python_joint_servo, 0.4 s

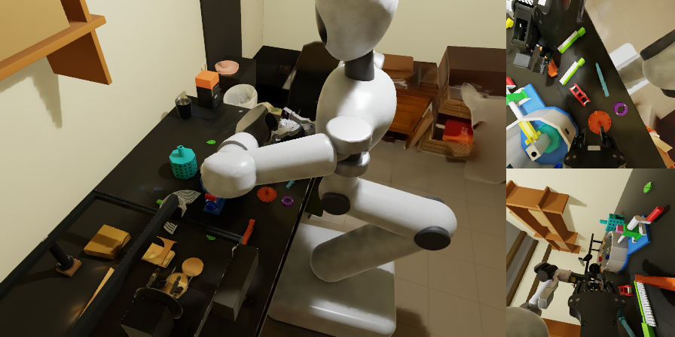R joints 10 75 -85 -109 130 -23 59, 266 -153 127, 70 71 8, 17 -5 -99, 32. L joints -88 28 108 -117 -21 53 -53, 257 32 89, -4 -11 -99, -85 52 -2, 36. Camera 44 879 976, 21 -69 -69, -96 -29 0
right.servo_j([0.183, 1.302, -1.487, -1.898, 2.262, -0.397, 1.026])
right.gripper.move(0.032)
left.servo_j([-1.528, 0.497, 1.889, -2.046, -0.370, 0.931, -0.917])
left.gripper.move(0.036)

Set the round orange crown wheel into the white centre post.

left.servo_j([-1.566, 0.446, 1.975, -2.100, -0.288, 0.977, -0.955])
left.gripper.move(0.037)
